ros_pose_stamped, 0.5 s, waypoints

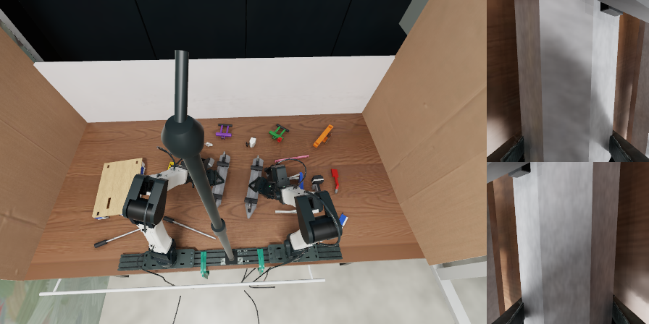R 290 -115 47, 41 58 -70, -15 -72 -68, 50. L 322 54 55, 13 -68 -72, -16 -73 66, 50. Camera -149 -35 1010, 51 -3 -86, -5 -100 0
right_pose: {position: {x: 0.2903, y: -0.1149, z: 0.0475}, orientation: {x: -0.910, y: 0.148, z: -0.171, w: 0.347}}
right_gripper: {position: 0.0500}
left_pose: {position: {x: 0.3216, y: 0.0538, z: 0.0550}, orientation: {x: 0.926, y: -0.049, z: 0.089, w: 0.363}}
left_gripper: {position: 0.0500}

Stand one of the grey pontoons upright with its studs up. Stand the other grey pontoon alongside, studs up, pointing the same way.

right_pose: {position: {x: 0.2824, y: -0.1133, z: 0.0472}, orientation: {x: -0.904, y: 0.151, z: -0.159, w: 0.366}}
right_gripper: {position: 0.0063}
left_pose: {position: {x: 0.3186, y: 0.0420, z: 0.0497}, orientation: {x: 0.916, y: -0.054, z: 0.079, w: 0.390}}
left_gripper: {position: 0.0072}
